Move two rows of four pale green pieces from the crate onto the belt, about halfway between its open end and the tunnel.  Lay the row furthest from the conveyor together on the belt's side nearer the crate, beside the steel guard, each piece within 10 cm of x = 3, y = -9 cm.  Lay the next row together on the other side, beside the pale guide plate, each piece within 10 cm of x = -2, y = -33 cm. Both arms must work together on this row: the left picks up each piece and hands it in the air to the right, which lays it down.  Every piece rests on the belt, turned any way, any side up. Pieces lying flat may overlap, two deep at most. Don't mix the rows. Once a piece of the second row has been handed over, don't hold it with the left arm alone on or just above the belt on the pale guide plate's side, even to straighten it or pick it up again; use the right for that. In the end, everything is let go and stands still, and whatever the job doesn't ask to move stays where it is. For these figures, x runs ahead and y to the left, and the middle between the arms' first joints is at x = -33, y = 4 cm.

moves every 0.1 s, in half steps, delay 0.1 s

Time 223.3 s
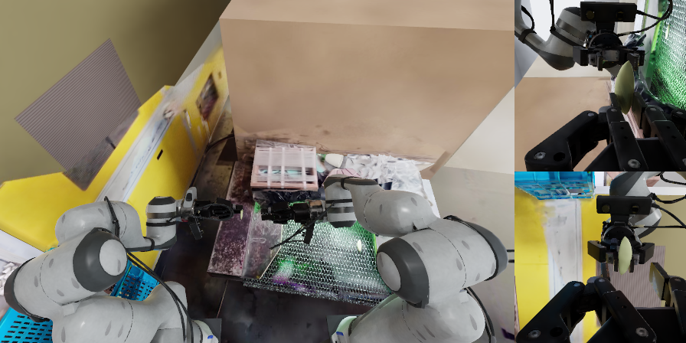C552 R497712365400503496497400499046e582618292 L481710371600503503497600500018e406622286

R491500493 L513504506500500496490
R495502495 L507502505
L502502504
hold
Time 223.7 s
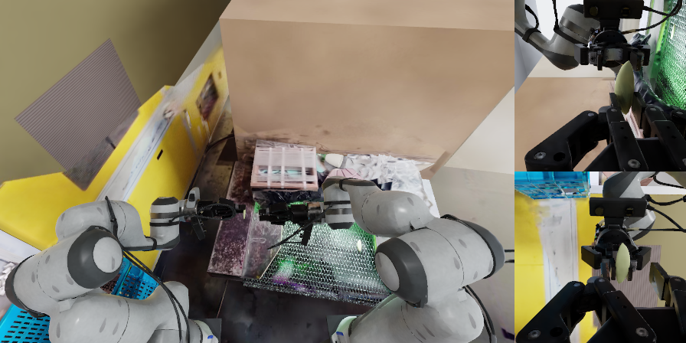C552 R495711364400501497499400499046e581618292 L483710371600500502500600500018e403624288

hold
hold
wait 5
R482500500
R464498500
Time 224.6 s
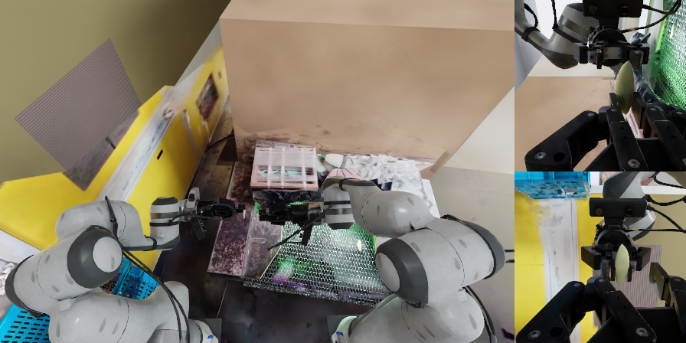C552 R495711364400501497499400499046e581618292 L483711371600500503500600500018e403624288

R452500500500500500490
R459502503500500500490
R470504503500500500492
R482502502
